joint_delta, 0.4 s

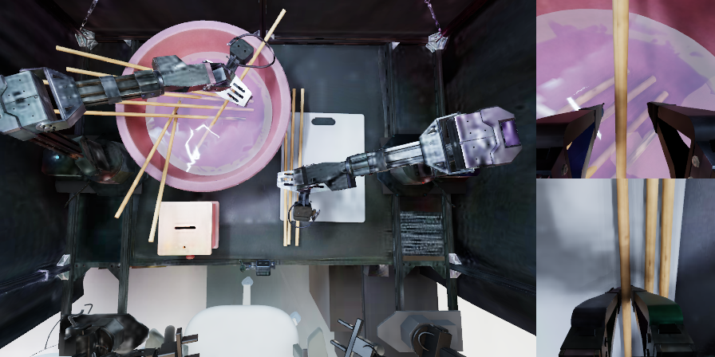R joints 9 13 25 0 51 -77, -56 -115 20, 0 -1 -100, 8 100 -1, 8. L joints 24 9 16 13 48 -36, 210 85 101, 27 -20 -94, -60 -80 0, 38. Camera -123 -1 862, 9 -2 -100, 0 -100 2

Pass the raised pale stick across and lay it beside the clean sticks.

R498500497499499500492 L500499508501496497501
